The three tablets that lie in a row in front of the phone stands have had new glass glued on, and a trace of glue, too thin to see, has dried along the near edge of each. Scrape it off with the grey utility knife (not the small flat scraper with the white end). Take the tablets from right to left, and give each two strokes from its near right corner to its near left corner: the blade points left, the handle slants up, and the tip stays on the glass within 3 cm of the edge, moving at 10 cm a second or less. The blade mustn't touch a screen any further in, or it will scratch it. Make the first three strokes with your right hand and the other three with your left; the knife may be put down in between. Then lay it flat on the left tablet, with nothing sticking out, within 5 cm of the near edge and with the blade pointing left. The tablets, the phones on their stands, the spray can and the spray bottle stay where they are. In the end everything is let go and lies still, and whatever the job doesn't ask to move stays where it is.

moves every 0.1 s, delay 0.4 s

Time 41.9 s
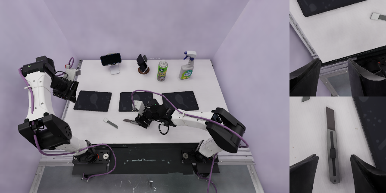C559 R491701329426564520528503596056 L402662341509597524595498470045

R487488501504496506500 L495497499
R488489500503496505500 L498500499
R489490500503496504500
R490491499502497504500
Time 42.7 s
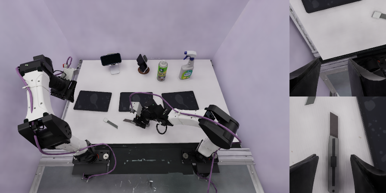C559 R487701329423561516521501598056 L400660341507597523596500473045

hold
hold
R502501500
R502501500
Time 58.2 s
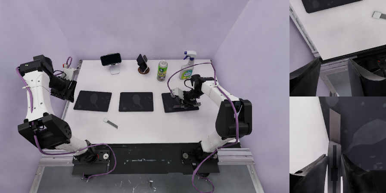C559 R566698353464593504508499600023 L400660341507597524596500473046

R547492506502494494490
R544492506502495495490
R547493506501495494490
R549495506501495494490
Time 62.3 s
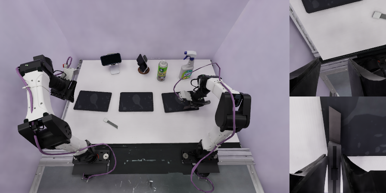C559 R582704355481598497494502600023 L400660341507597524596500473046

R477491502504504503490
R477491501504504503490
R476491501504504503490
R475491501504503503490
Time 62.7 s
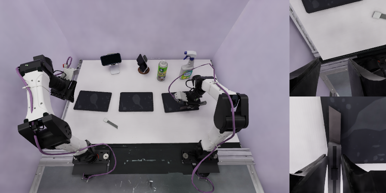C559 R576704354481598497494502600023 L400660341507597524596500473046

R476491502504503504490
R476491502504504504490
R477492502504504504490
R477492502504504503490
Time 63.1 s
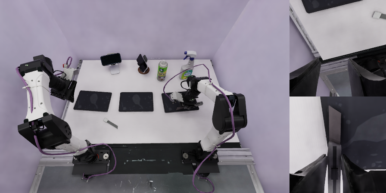C559 R570705354482598497495502600023 L400660341507597524596500473046

R477493502505503503490
R476494501504503504490
R475493506504503504490
R472491511504503504490
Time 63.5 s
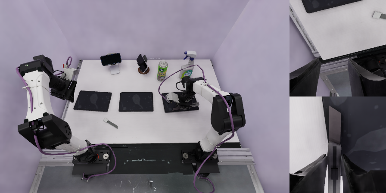C559 R564705352482598497495502600023 L400660341507597524596500473046

R479477509504503504490
R487463508504504504490
R479466508504504500490
R468474504503503497490
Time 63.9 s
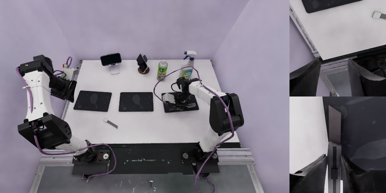C559 R558705351482598498495502600023 L400660341507597524596500473046

R468482502503502496490
R466489503502503494490
R469493506502505491490
R468493508502506490490
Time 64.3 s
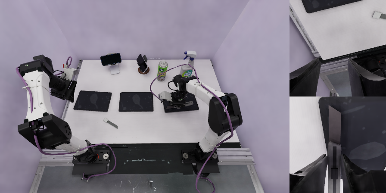C559 R552701353482598500495499600023 L400660341507597524596500473046

R465493508503504491490
R470494507503505492490
R478494507503506493490
R487494507503506495490
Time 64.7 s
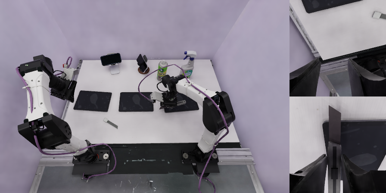C559 R540700353488599500492499600023 L400660341507597524596500473046

R494494507503505497490
R499494507503504498490
R499494509503504499490
R497495509503503500490
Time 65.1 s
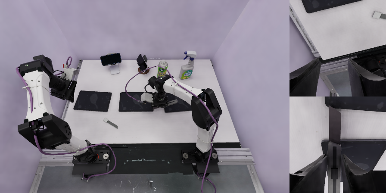C559 R529701353495600501492499600023 L400660341507597524596500473046

R495495510503503500490
R495495509503502501490
R493495510503502501490
R493497510503502501490
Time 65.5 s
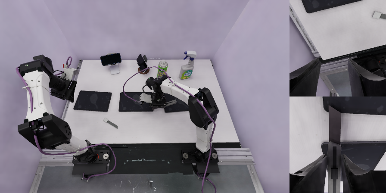C559 R528702354498600501493499600023 L400660341507597524596500473046

R492498511503502501490
R500500500500500500490
hold
hold
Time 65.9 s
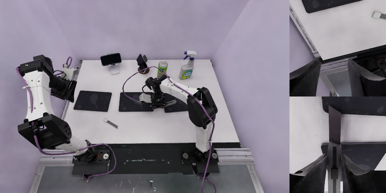C559 R528702354499600500494500600023 L400660341507597524596500473046

hold
R495498502
R490496503500501499490
R483496506502500499490
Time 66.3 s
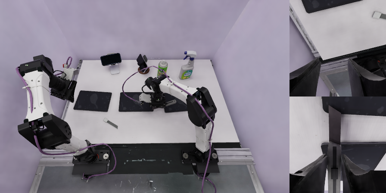C559 R528702354500600499494501600023 L400660341507597524596500473046

R476496510503499500490
R469498513505498503490
R464499516506498505490
R463498515507499506490
R462497514508499507490
R463495511508499507490
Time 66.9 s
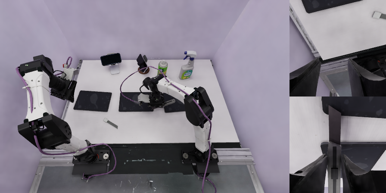C559 R526702354504600500492501600023 L400660341507597524596500473046

R463495510508499507490
R464494510507499506490
R466494510507499506490
R470493509506500505490
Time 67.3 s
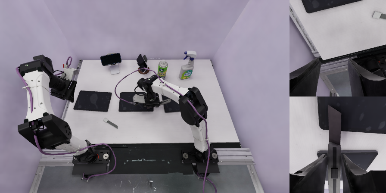C559 R519703355504600503488497599023 L400660341507597524596500473046

R473493506505500504490
R473493505505500503490
R473493505505499503490
R473492505505499503490
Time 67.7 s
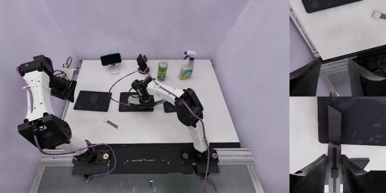C559 R511704356501600507484493599023 L400660341507597524596500473046

R473492505505499503490
R473493506505499503490
R474493506505499503490
R474493506505499503490
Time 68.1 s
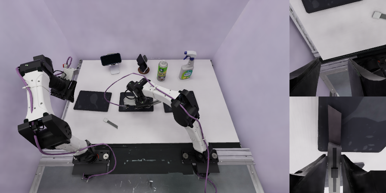C559 R504704355500599510481490598023 L400660341507597524596500473046

R474493506505499503490
R474493506505499503490
R474493505506499502490
R475493506506499502490
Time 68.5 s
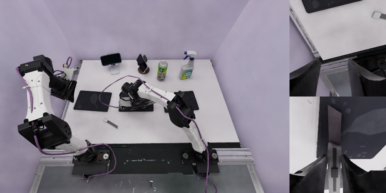C559 R497705355499599513478487597023 L400660341507597524596500473046

R475493506506499502490
R475493506506498502490
R476493507506497502490
R476493507505497502490
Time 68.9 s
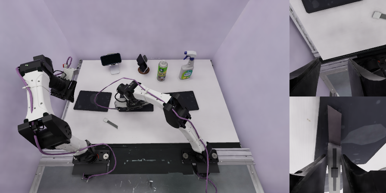C559 R490705356497599516475484595023 L400660341507597524596500473046

R476493507505497502490
R476488506506497502490
R478484505506498503490
R487473504505500505490
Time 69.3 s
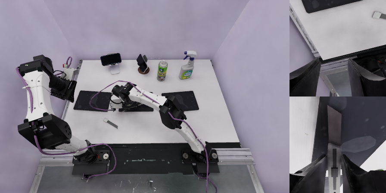C559 R483705356496598520472480594023 L400660341507597524596500473046

R497464504503503508490
R508461494499506511490
R512456483496508515490
R510456471494510519490
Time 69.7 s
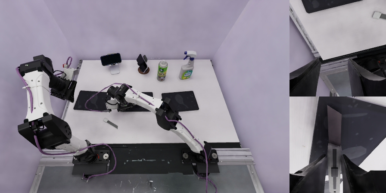C559 R476705356493597522469476592023 L400660341507597524596500473046

R502458469494511524490
R496469469494511524490
R498486470493511522490
R498497472492512521490
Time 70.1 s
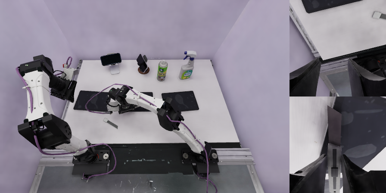C559 R480704350494598517471482594023 L400660341507597524596500473046

R499502471492512520490
R494502478493511520490
R488499487495509520490
R484496494497507519490
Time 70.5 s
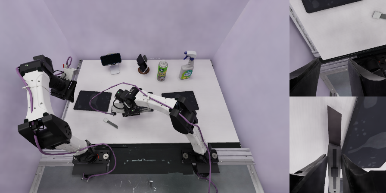C559 R487702339484598509482488598023 L400660341507597524596500473046

R484495498498506517490
R485492501499506515490
R485488503500505514490
R485489504500504512490
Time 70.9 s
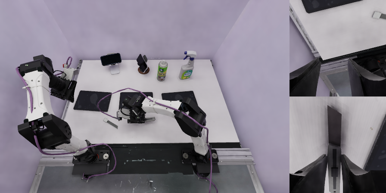C559 R492710329478598501492497600023 L400660341507597524596500473046

R487491505501503510490
R489494506501502508490
R491497506501502507490
R492500506501502506490
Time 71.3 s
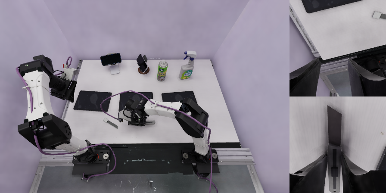C559 R492713327472596499495499600023 L400660341507597524596500473046

R493500505501502505490
R493500505500502505490
R493500506500502505490
R494500506500502505490
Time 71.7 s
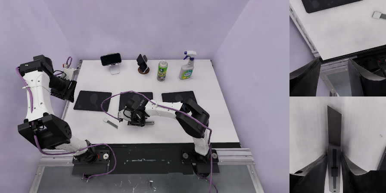C559 R491713327469595500496499600023 L400660341507597524596500473046

R493500505500502505490
R493500505500502505490
R493500505500502505490
R493500505500502505490
R493500505500502505490
R496497504500502504514
R499495502500502504512
R499495502500502504537
R500496500499502504527
R500496500498502503519
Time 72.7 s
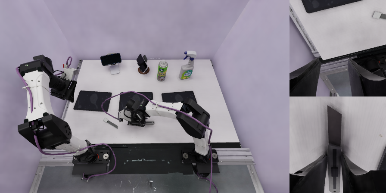C559 R491713327469595500496498600023 L400660341507597524596500473046

R500496500498502503500
R500496499498502502500
R500496499498502502500
R500497499498502502500
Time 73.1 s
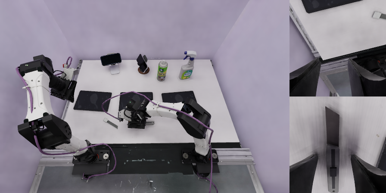C559 R490713327467594502496496600059 L400660341507597524596500473046

R501490500498502502500
R502482500498502502500
R512466501498507502500 L508502498499504501500
R522450503498513502500 L516505496498507502500
R537438508499519502500 L534511492496513504500
R550434512500523502500 L549515489495518507500
R563443512499524500500 L559517487495522510500
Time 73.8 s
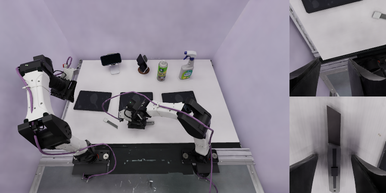C559 R491713327468595501497498600059 L400660341507597524596500473046

R571454510498525498500 L561517487495523511500
R575463508498525497500 L560519487495522512500
R576467507498524497500 L559521488495521512500
R577469507499524497500 L559522488495520512505
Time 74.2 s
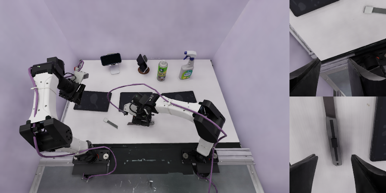C559 R501698328466594505511499599059 L412663338508598517591500458046

R577470507499523497500 L560522489496520512505
R577472507499523497500 L560524490495520513505
R577474505498522497500 L560528491494520513500
R577476504498521497500 L560531491493520514500
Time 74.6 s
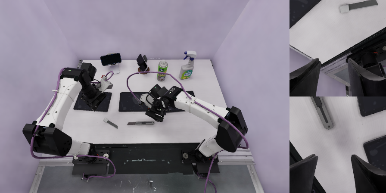C559 R522687331469595510535501594059 L433669333503600509574504433046

R576476503498519497500 L561529493495520513500
R574474503499518497500 L562528496497521511500
R572470505500516498500 L564528497498522510500
R571467507502516498500 L561533498497522509500
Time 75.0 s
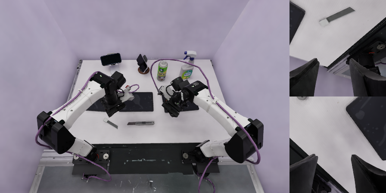C559 R545680335475595516559502581059 L454675328495600502553505415051

R571466507502515498500 L559537499496523510500
R565471506501513499500 L548539502497521509505
R559475506500512499500 L538539504497520508505
R543481504499507500500 L522529506499514505500
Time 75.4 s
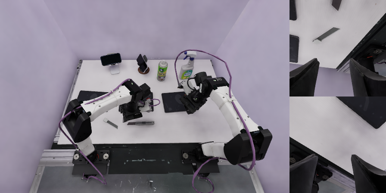C559 R569675336482597518577502563059 L474685325484599498530503404051

R531484503500504500500 L513520507501509503500
R516487502 L506510507502505502500
R508489501 L504504506502504501500
R503490502 L503503504501504502500
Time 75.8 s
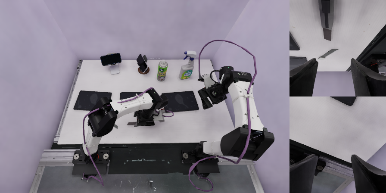C559 R590668339488597521588501547059 L489698324476597496511498401055

R502491503 L502503504501503502500
R503490504503499500500 L502503503501503502500
R503491504503499500500 L502503503501503502500
R503492504 L501502502501503502500
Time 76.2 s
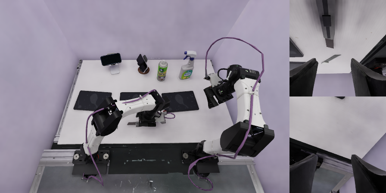C559 R595667339489597519590502544059 L491701325475597497508499400056

R502496502
hold
hold
hold
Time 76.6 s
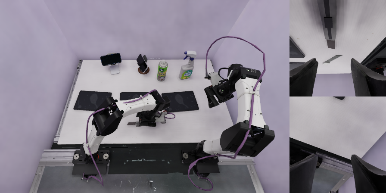C559 R595665339489597521589501545059 L491701325475597497506499400056

hold
hold
L501509500
L504519501
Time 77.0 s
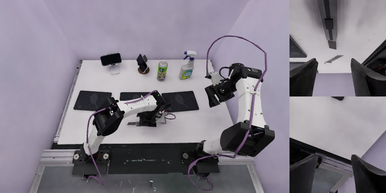C559 R595664339488597521589501545059 L491701326474597499504500400056

L506529502499499501500
L508537503
L508534503
L507528503
L505520502
L503516500
L501515499
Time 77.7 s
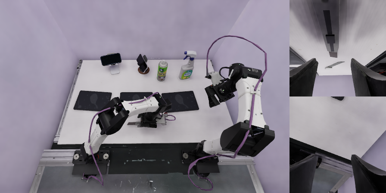C559 R595664339488597521589501545059 L492709327472596498504499400056

L498516497
L496514496499499501460
L495511495499499501460
L495510496499499501460
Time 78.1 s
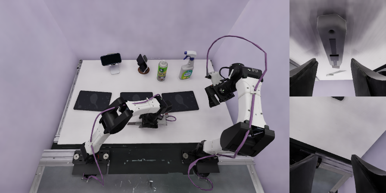C559 R595664339488597521589501545059 L495714328474596499504500400056

L495510497499498501478
L495510497499498501478
L495510497499498501478
L495510497
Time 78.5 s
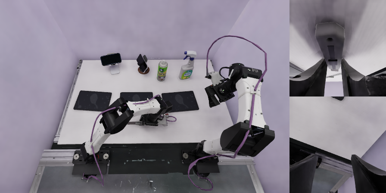C559 R595664339488597521589501545059 L495715328474597499504500400023

L495510497
L495510497
L495509497
L495509497
L495510497
L495510497
L495510497
L496497498499498500490
L497484498500498499490
L506468504502498493490
L514452510504498487490
L529440520506498480490
L542431528508498474490
L550436535508498472490
L550446537507498473490
L550458538506499474490
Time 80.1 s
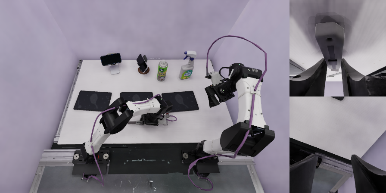C559 R595664339488597521589501545059 L497712329476597500504501400023

L552469537505499475490
L549490534503500478490
L547503533503500480490
L535510525502500484490
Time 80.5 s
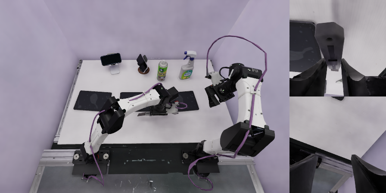C559 R595664339488597521589501545059 L513696339503599510506510401023

L526508520502500487490
L519500514502500489490
L513495511502500491490
L509495509501499493490
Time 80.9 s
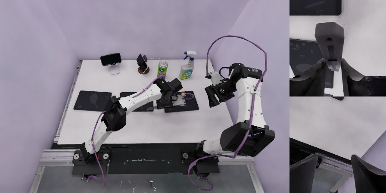C559 R595664339488597521589501545059 L526694347520597514508512401023

L506496508501499495490
L505496507500499495490
L505496507500499495490
L504496507500499496490
